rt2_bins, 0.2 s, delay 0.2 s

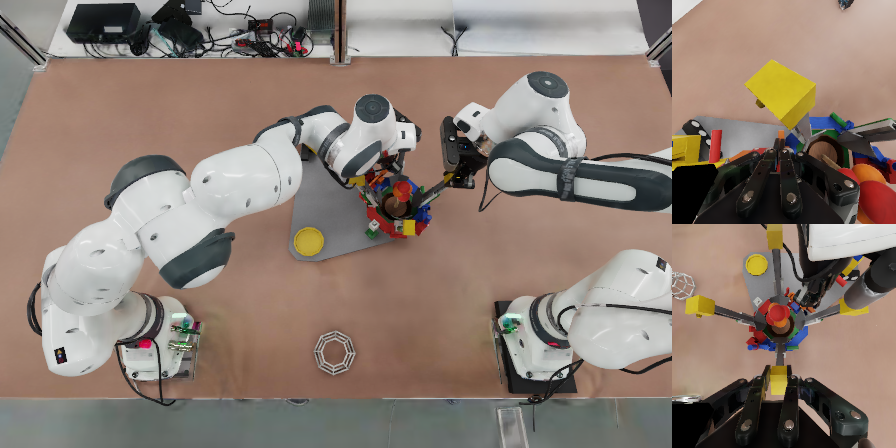R 343 -274 243, 0 19 -98, 100 -1 0, 26. L 436 -121 145, 19 -21 -96, -71 -70 1, 0. Camera -83 20 1058, 34 0 -94, 0 -100 0

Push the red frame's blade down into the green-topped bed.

0 128 128 128 128 128 128 255 125 132 143 136 136 128 255
